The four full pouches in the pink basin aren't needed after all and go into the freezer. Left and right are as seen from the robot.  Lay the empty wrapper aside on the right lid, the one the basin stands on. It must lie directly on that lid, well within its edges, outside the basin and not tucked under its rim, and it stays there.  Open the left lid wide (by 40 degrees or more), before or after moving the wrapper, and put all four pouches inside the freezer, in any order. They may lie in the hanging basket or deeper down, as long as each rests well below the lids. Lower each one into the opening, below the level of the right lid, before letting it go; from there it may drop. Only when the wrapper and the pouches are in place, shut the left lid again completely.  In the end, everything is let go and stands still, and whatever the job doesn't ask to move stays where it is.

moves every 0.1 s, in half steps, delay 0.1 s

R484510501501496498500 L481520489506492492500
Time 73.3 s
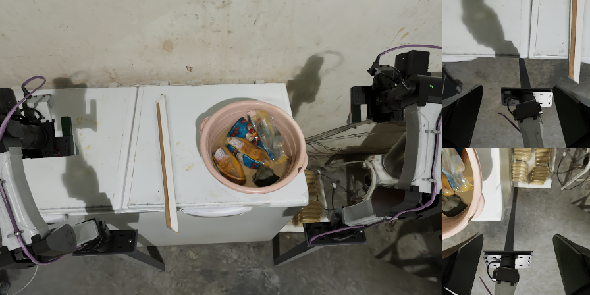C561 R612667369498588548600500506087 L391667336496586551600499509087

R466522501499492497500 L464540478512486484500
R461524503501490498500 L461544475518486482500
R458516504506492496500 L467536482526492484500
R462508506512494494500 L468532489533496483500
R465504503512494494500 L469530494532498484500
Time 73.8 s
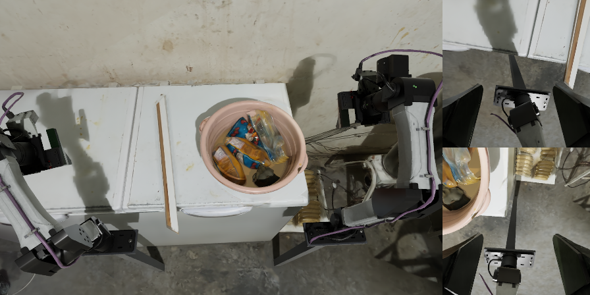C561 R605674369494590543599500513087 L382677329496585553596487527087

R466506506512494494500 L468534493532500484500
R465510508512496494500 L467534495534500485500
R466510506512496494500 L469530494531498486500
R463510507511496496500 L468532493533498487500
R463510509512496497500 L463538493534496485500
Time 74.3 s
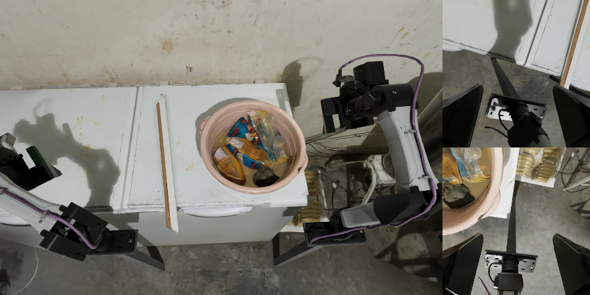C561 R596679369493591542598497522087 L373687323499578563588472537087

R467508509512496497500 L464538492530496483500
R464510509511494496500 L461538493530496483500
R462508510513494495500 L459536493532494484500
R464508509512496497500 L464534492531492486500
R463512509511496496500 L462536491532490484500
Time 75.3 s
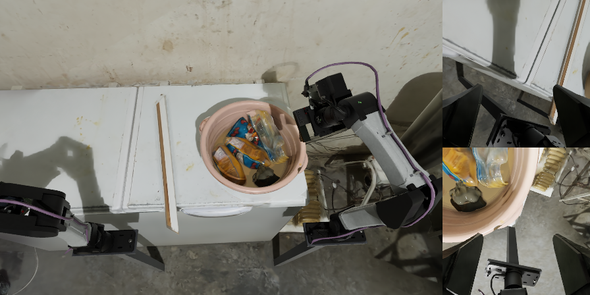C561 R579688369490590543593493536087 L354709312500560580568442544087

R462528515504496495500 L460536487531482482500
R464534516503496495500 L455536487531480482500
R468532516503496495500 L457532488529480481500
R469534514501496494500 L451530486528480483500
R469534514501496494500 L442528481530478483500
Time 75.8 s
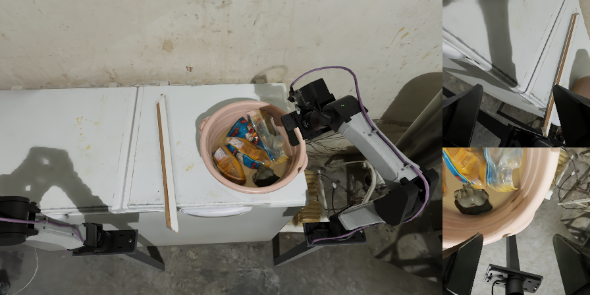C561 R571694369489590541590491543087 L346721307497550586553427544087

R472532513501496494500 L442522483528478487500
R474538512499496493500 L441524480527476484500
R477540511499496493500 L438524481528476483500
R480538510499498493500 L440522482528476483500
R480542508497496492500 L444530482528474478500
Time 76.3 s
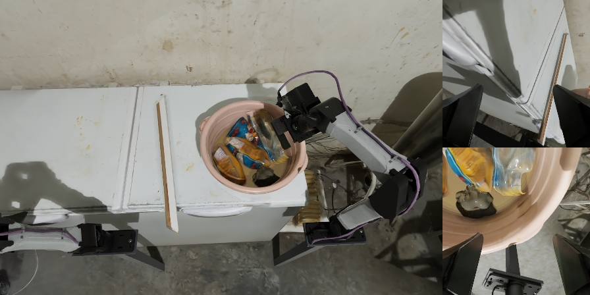C561 R566701370490592538587490548087 L336732302491541591539418541087

R480544508495496491500 L446534483529472476500
R485542508495498491500 L449528486528474478500
R488546507495498491500 L452538490528474478500
R491548505494496488500 L454542494529474476500
R491546505494496488500 L455542496526474477500
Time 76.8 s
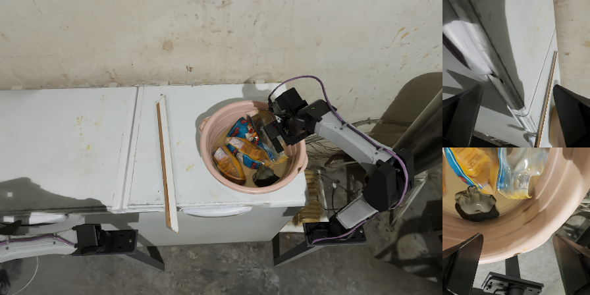C561 R562709370492594533585489551087 L329744298484532593524410535087

R493548505493496488500 L461550499526474477500
R496550503492496489500 L462554501526474477500
R499548502492496489500 L461556503526476479500
R502536501494496490500 L470536503523480484500
R502530501495496491500 L472526502519482487500
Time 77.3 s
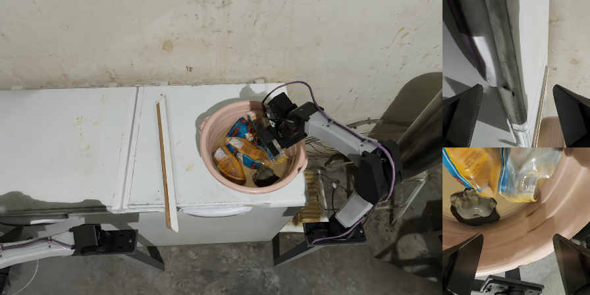C561 R561717371496596527584488553087 L324758298477526594509405529087

R502528501495496491500 L474520503519484489500
R503530499494496490500 L478524505519484487500
R504530497494496490500 L482524505519486487500
R505526498495496491500 L484518506519488489500
R505520498497496492500 L486510506518490491500
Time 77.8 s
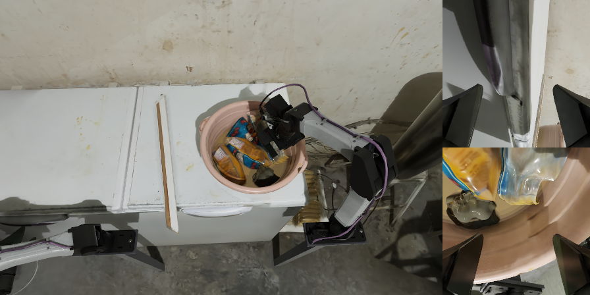C561 R561722371499597524584488553087 L321765298472524593503403526087

R505520498495494491500 L486506506518490491500
R506522496495496491500 L488504506517490493500
R506522496495496491500 L490506506517492493500
R506520496495496491500 L494506508518492491500
R506516496496496494500 L498502508516494490500
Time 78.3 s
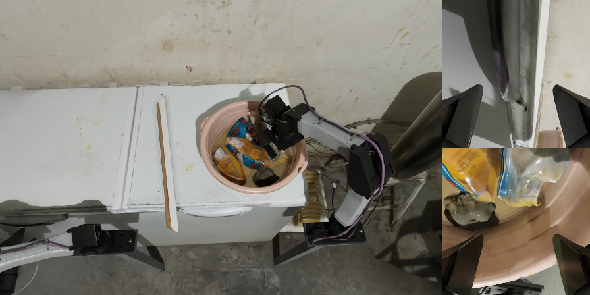C561 R561724371500597523583488554087 L319769298469522592501403524087

R506514496496496494500 L497496507515494492500
R506510496498496495500 L499490506515494492500
R506510496498496495500 L501490507515496492500
R506510496498496495500 L505488509515496492500
R504508495498496495500 L505488509515496492500
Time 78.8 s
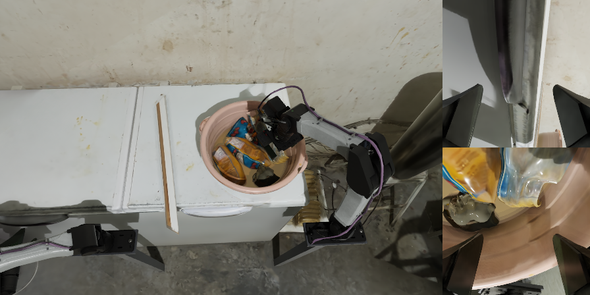C561 R561725371500598522583488554087 L319770298468522592500403523087

R504506497 L505490507512496493500
R503504499 L506494505510498494500
L506496505507500495500
L505498503504500495500
hold
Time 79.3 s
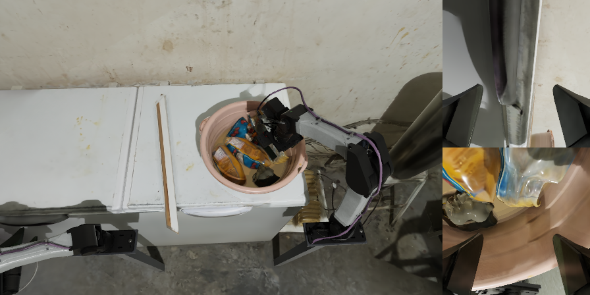C561 R561725371501598521582487556087 L319769299466517593496402517087

L496496498
L496498498
L495498497
L495498497
L496500498
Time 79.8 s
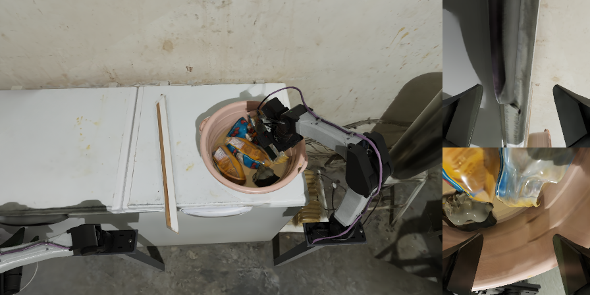C561 R561725371502598522582486556087 L320769299467517593495401516087

hold
hold
R501528507 L489504528
R502556514 L480510555
R502554514 L481506553
R499550520 L458494555497500510500
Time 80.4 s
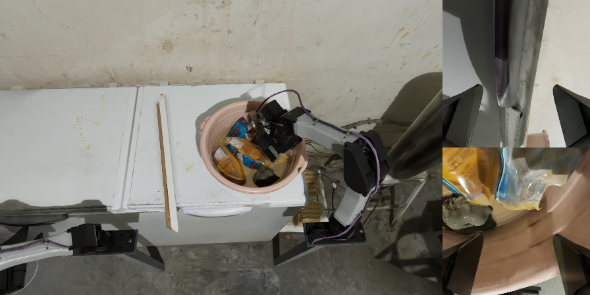C561 R562731370503598519581486557087 L322772305469518593490402515087

R495540524506502505500 L438484546496496518500
R495530524506502505500 L444480533497494516500
R500532522505502504500 L451458519495494515500
R500530522505502504500 L457446506495494515500
R501528521505502504500 L469442500494494513500
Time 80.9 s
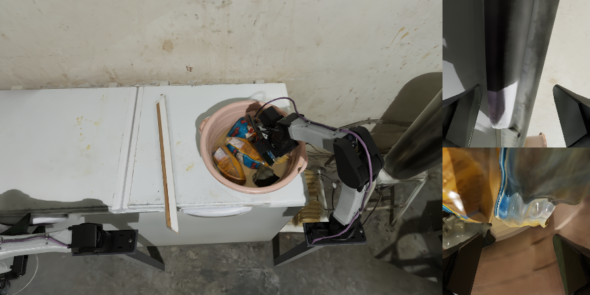C561 R562739371503598519581486557087 L319772314470516594490402514087

R502526519 L470444497493496514500
R501520516 L476452495494496513500
R501516516 L482460496493496510500
R501512516 L487460498496496509500
R502512514 L487456498496498509500
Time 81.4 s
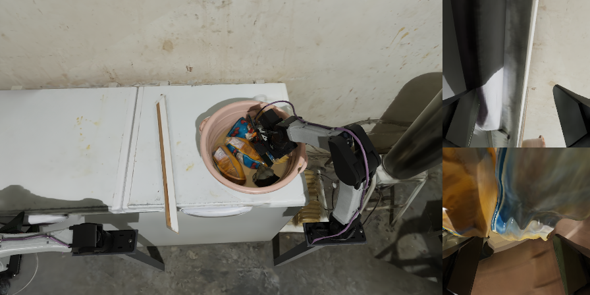C561 R562744373503598520581486557087 L316767314468518593492402516087

R503514512 L487448498498498508500
R504514511 L486442498502500510500
R502512510 L486442498504502511500
R501508507 L487442498506502512500
R502508505 L487442500506504512500
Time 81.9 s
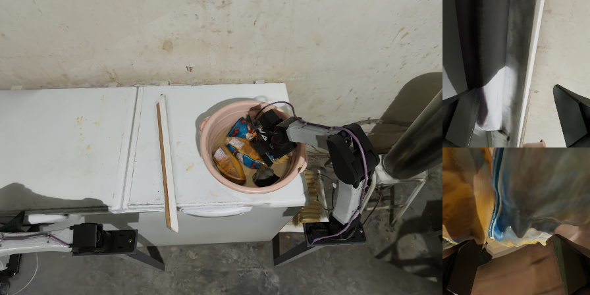C561 R562745374503598521581486557087 L316767314466522592490402520087

R502506505 L487442500507504512500
R501506507 L487442500507504512500
R502506505 L487440500507504512500
R499504506 L488442501507504512500
R499504506 L488450501508504511500
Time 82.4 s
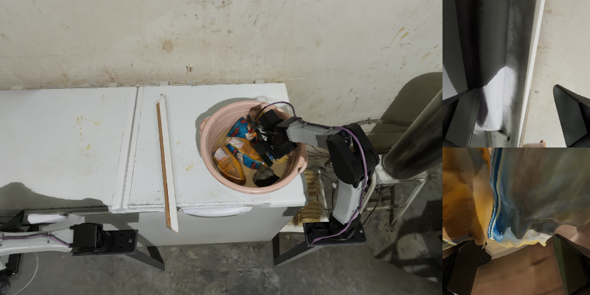C561 R562746374503598521581486557087 L316766314466522591490403520087

R499502506 L489460499508504511500
R497502505 L489472499506504512500
R497500505 L489480499503504512500
R497500505 L489486499501502512500
R497500505 L489492499499502511500
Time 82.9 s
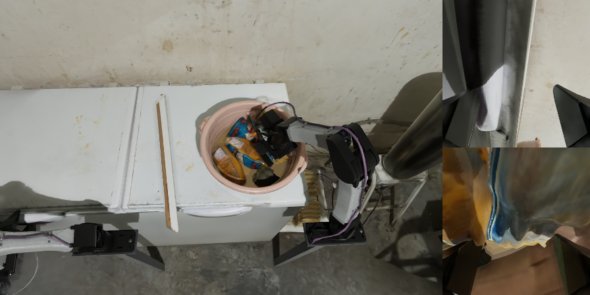C561 R562746374502598520581487557087 L316761314467519592490402516087

R497500505 L489496499497500510500
R497500505 L489498499497500507500
R497500505 L490500497497500507500
R498500504 L490502497496498505500
R498500504 L490504497496498505500
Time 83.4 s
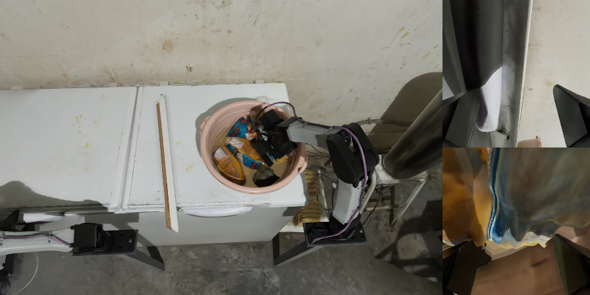C561 R562746374502598520581487557087 L316760314467517593492401515087

R498500504 L490504497496498505500
R498500504 L492506498
R498500504 L492506498
R498500504 L494506499
R498500504 L494508499
